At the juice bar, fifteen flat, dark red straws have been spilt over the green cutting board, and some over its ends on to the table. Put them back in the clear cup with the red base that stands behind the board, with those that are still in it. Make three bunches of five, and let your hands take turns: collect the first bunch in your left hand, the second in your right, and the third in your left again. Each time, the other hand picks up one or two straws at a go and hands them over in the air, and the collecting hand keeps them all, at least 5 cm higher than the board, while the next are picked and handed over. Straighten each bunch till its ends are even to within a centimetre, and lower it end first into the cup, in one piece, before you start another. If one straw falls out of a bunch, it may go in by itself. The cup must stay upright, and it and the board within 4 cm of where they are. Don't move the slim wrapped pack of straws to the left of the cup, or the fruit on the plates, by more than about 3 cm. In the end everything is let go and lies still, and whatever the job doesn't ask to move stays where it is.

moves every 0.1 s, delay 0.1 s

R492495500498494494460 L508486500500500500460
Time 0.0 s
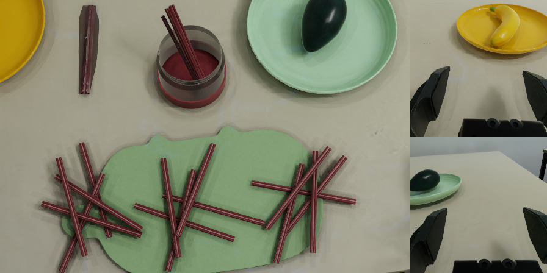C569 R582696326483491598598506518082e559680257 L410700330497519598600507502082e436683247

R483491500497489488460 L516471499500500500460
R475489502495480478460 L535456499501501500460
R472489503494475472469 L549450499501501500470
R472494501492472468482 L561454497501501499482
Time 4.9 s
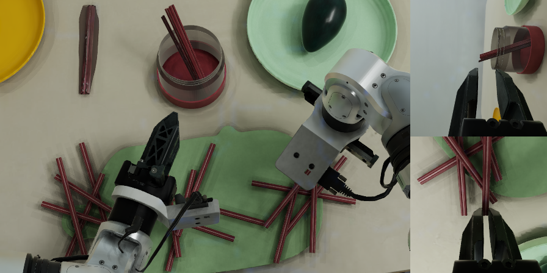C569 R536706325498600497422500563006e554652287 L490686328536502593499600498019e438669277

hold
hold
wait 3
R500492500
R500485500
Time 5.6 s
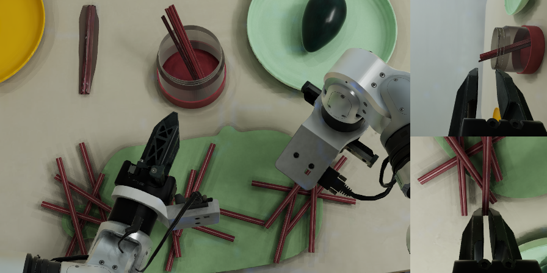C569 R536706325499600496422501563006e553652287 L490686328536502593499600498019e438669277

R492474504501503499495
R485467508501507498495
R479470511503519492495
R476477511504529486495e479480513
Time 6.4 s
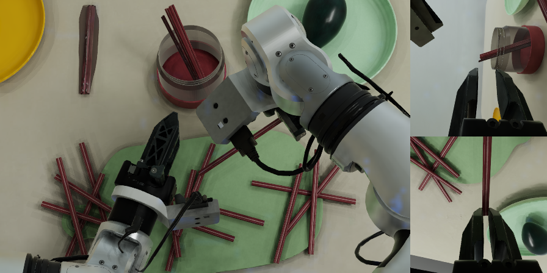C569 R522690330520598500456508589006e541642293 L490686328536502593499600498019e439669277

R485491508504540512495 L500498505500496500500
R482490508505539518495 L500496511500493500500
R478490508506534520495 L499496515499491500500
R476491507505531518495 L495499517499490501500
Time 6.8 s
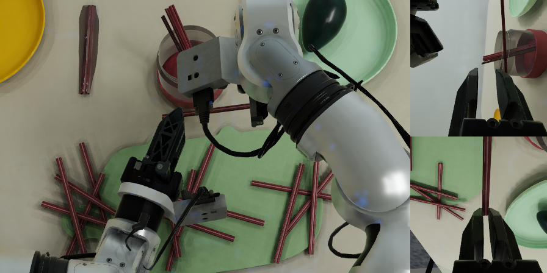C569 R516687332506600497500503600006e534641294 L491684329533500594501600499019e440670278

R476492503504522513495e494491500 L495501511499493501500
R477493499503515509495e493490500 L495502506499496502500
R487497497501507503495 L496503503
R496501498500504500495 L498503502
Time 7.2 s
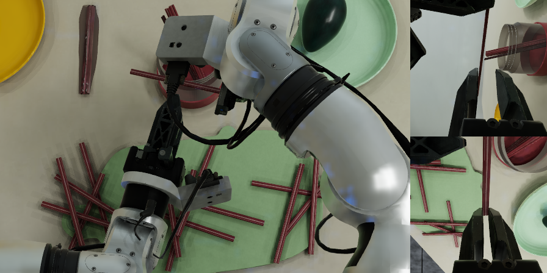C569 R507684333489599502525501597006e532638294 L490684332526501596501600499019e443670279

L498503501
R502499502 L498503501
R502499502 L499503501
R502499502 L499502501
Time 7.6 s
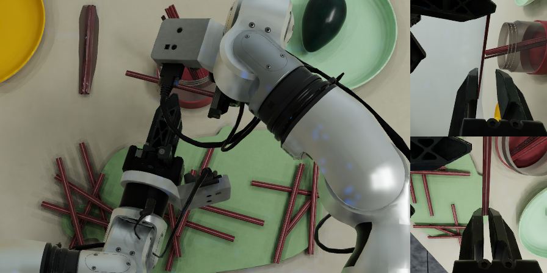C569 R506684332489599501527502596006e531638294 L490684332526502597500600498019e443670279

R501500501
hold
hold
hold
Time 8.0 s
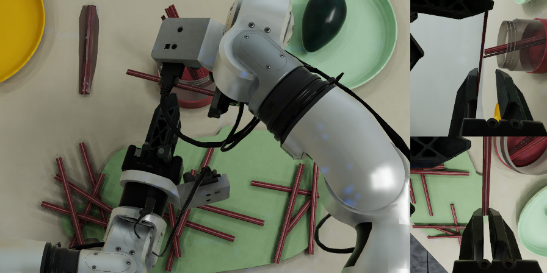C569 R506684332489599502527501596006e531638294 L490684333525502597500600498019e443670279

R498501500501499504495
R494502498502497507495
R491502488501497507495
R489500479499498504495
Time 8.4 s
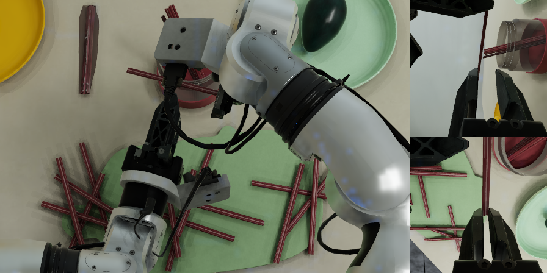C569 R506684332486599504526499597006e534639294 L490684333525502597499600498019e443670279

R488500472
R487501469
R486502466496498504496
R485504465494497504495 L498499501
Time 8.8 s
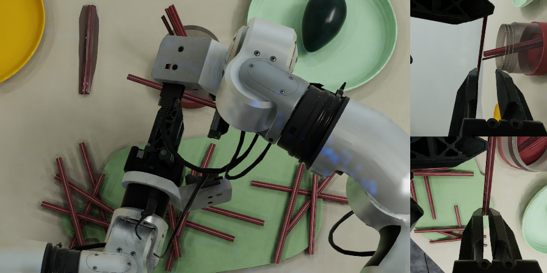C569 R506684327487599510528494596006e538640293 L491685332527502596500600498019e443670279

R487504473493496504495 L498498502
R497500493 L499498501
R498500497 L499499501500499499487
R498500498 L499499500500500499487
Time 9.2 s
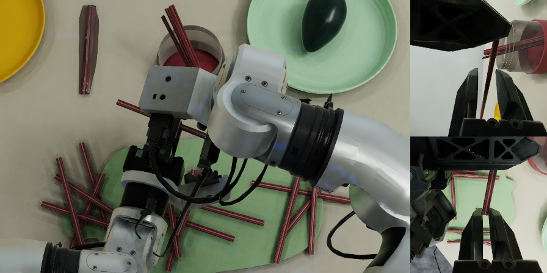C569 R502685320485599504525500597006e539641293 L490684333526502597499600498016e443670279

R498500498499500502514 L499500500500500500487
R499500498499500501508 L500501499500500500495
R500498498e501493499
R501497499e502490499
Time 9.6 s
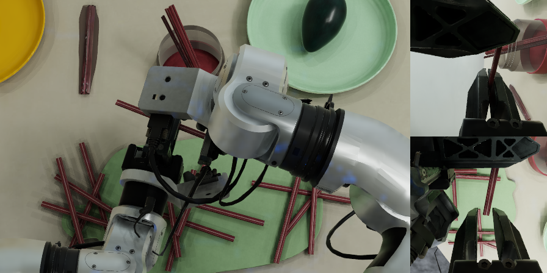C569 R502685319484599504525501597015e540641293 L490684333525502597500600498002e443670279

R507490497
R513484495
R522487494500492499500 L501500495501503503498
R527495492500483499500 L501500490503506507498
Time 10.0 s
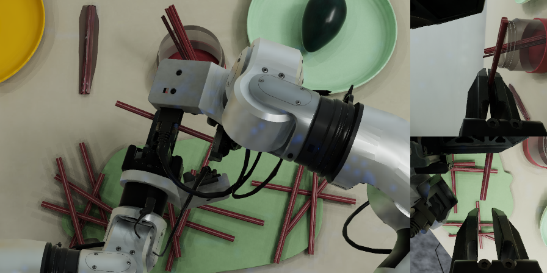C569 R506680319483599504525500597014e543636292 L490685333525502597499600498002e443670279

R525506493501469497500 L502498486504509509498
R520512495502458496500 L504498484504510508498
R516516497502453496500 L503498488502507505498
R517517498502452496500 L503499493501504502498
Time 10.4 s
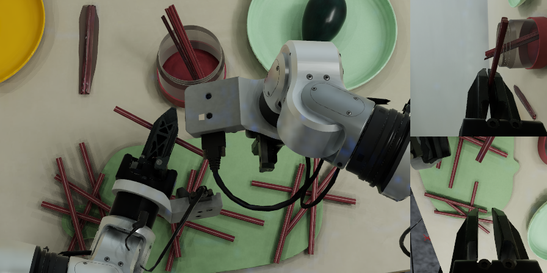C569 R514682317485599499489499599014e552634288 L490685329533502594489599502002e440668279

R516517498502453496500 L502498497
R516517499503453495500 L501498499
R516518499503453495500 L501498499
R517520499503453496500 L501498499
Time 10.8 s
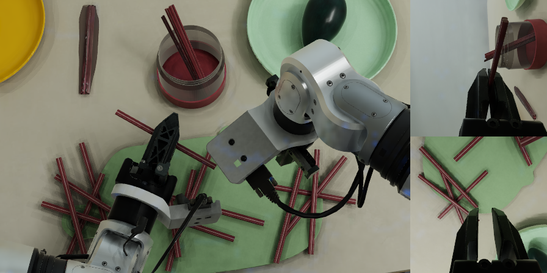C569 R519688316491599495438498578014e555637286 L490685328535502594488599502002e440667279

R516522499502457496500e497505503 L501498499
R514523498502461496500e495504504 L501498500
R513525498501473497500
R511527498500483498500 Le499504496
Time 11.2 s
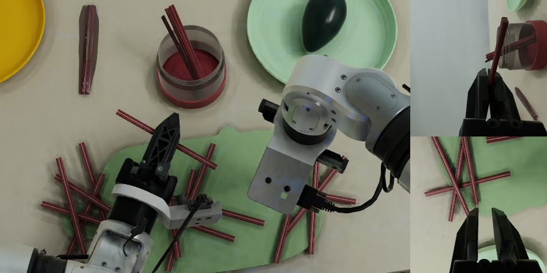C569 R524695316497600495408500539014e555640287 L490684328535502593488599503002e440667279

R507519499499492499500 Le499504496
R504509500500496499500
R502503500
R501502499
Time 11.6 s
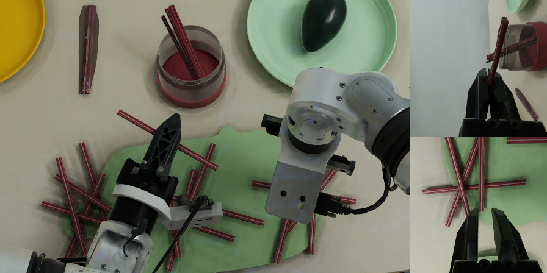C569 R526700316499600495404500529014e554642288 L491684327536501593489599503002e439668279

R501502498
R501502498
R501502499
hold
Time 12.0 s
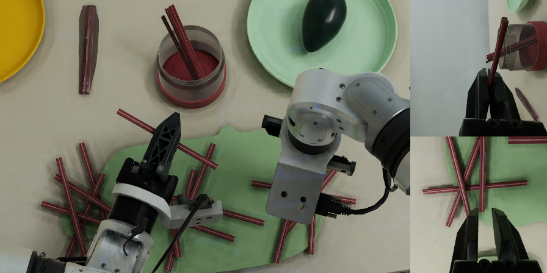C569 R526701316499600495404501528014e554642288 L490684328536502593489599503002e439668279

hold
hold
hold
R500506500
R500511500
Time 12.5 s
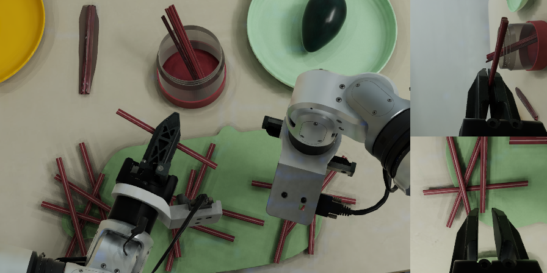C569 R526701316499600495404501528014e554643288 L490684328536502593488599503002e439668278

R500514500
R501515501
R501513501
R501510502
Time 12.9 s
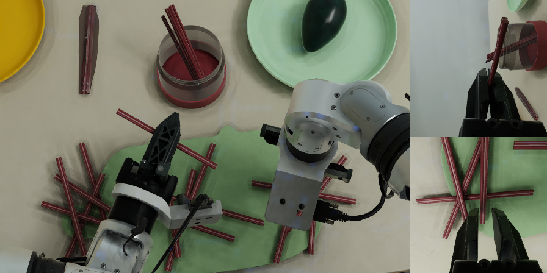C569 R526706316499600494404501528014e553645288 L490684328536502593488599503002e439668278

R501505501
R500502501
R500500501500501500486
R501500501500501500486
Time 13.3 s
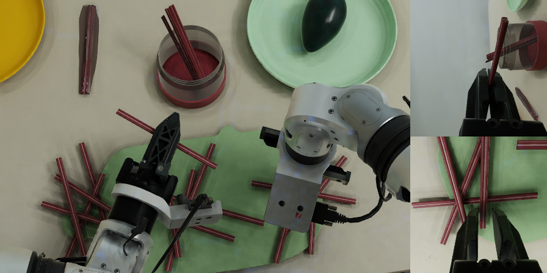C569 R526708316499600495404501528010e553646288 L490684328536502593488599503002e439668278

hold
R500500500500500500495
R500493500500500500495
R500485500
R499474501500508500495
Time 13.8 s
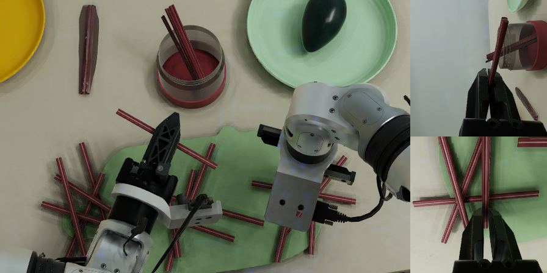C569 R527707316500600495404501529006e553645288 L490684328536502593488599503002e439668278

R497468503500515501495
R495474504500530502495
R493483504500540502495
R492489504499548502496
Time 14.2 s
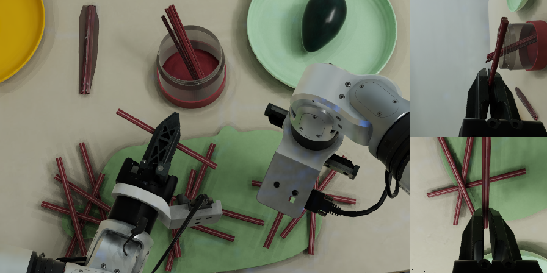C569 R527699317499600495413501550006e555641287 L490684328536502593488599503002e439668278

R491490505500549502495
R492490507500550501496
R492490508500550501496
R490490509500550501496
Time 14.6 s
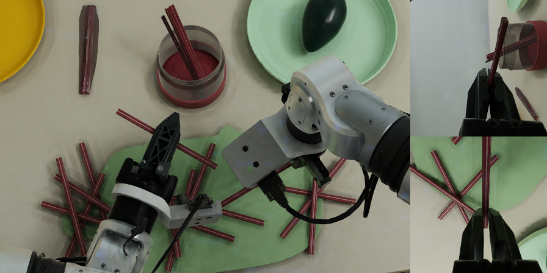C569 R524696318496600496455502589006e555640287 L490684328536502593488599503002e439668278

R489490509500550501496
R485488512501550501496
R482485514501550501496
R470479520501535501496
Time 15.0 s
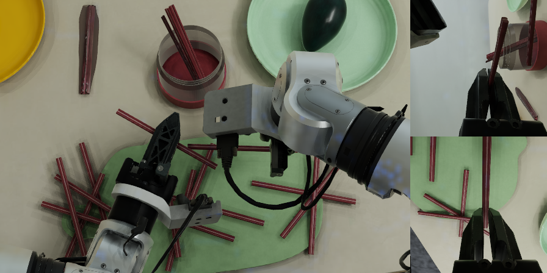C569 R519694321494600499512502599006e548639290 L490684328536502593488599503002e439668278

R460475525500520501496
R460479520501508500496
R470485512501505499496
R488491506501504499496
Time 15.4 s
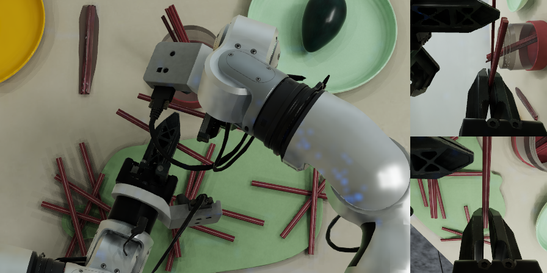C569 R503687326493600500533502594006e532637294 L490684328536502593488599503002e439668278

R497494505501503499496
R503497504
R503497504
R502497503
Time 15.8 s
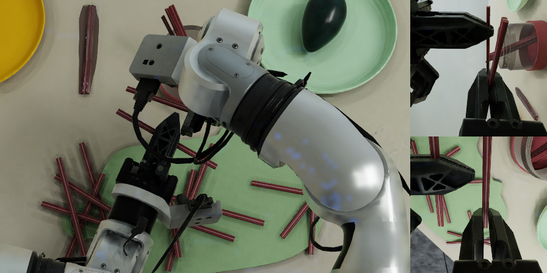C569 R501686327493600499536503593006e527637294 L490684328536502593488599503002e439668278

R502497503
R501497503
R501498502
hold
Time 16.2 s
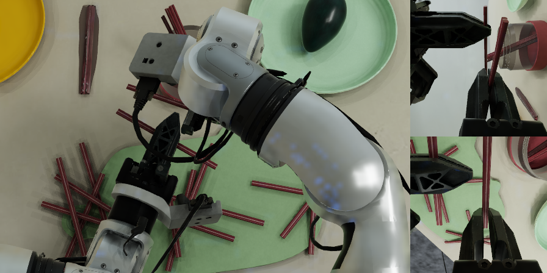C569 R501685327494600501536502593006e527636294 L490684328536502593488599503002e439668278

hold
hold
R500501496499506501496 L500500500500500500517
R500501492498513501495 L500500500500500500517
R495501482498511502496 L500500500500500500512
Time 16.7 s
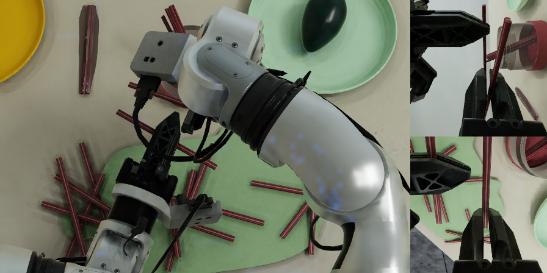C569 R502685327494600502541501591006e528637294 L490684328536502593488599503016e439668278

R490502475498506502496
R488502473
R488500475
R491500481497500502496
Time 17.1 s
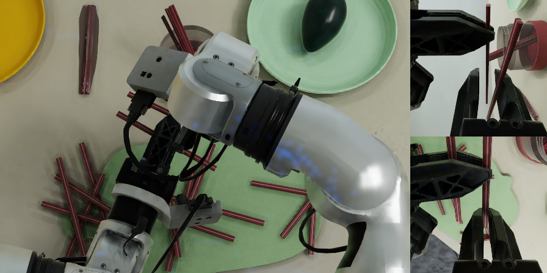C569 R500685321494600503546500589006e529637294 L490684328536502593488599503017e439668278

R493501486496499502496
R498502494
R498501496
R498500497
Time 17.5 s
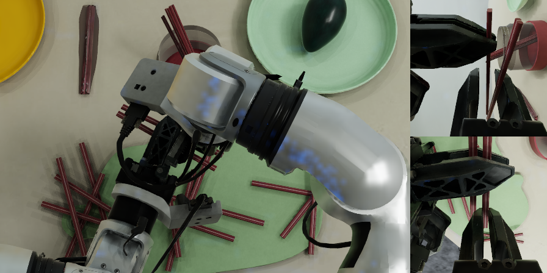C569 R499685318493600501546502589006e530635294 L490684328536502593488599503017e439668278

R498500497
R498500498
hold
hold
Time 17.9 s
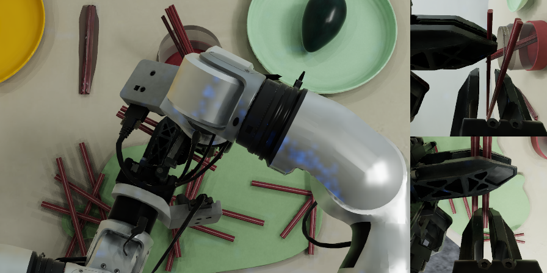C569 R499685317493600501546502589006e530635294 L490684328536502593488599503017e439668278

hold
R499500499 L500500500500500500492
R498500499 L500500500500500500492
L500500500500500500495
hold
R499501497500495500496
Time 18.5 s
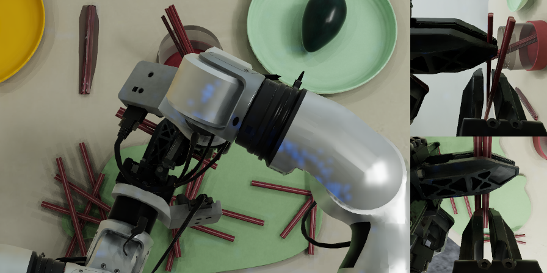C569 R498685317493600500546503589006e530635294 L490684328536502593488599503010e439668278

R499501495501490499496
R499500496501492499496
R501500499501496499496e501492499
R502500502e500494499
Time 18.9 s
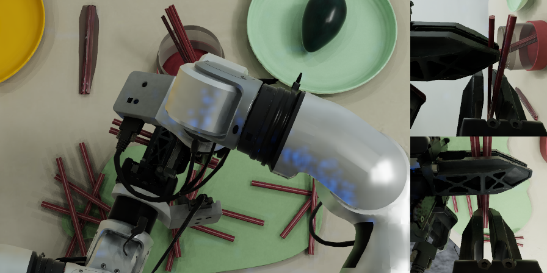C569 R497685316493600501538502592006e530634294 L490684328536502593488599503010e439668278

hold
R501502501
hold
hold
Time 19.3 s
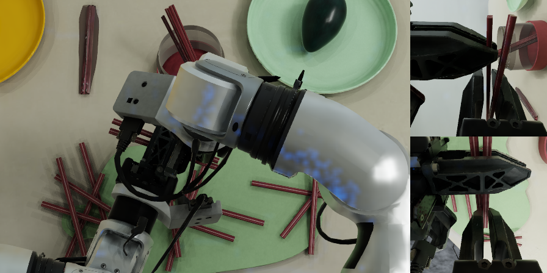C569 R498685316493600501538502593006e530632293 L490684328536502593488599503010e439668278

R500501500500500500514
R500500500500500500509
R500498499500500500505
R501497499
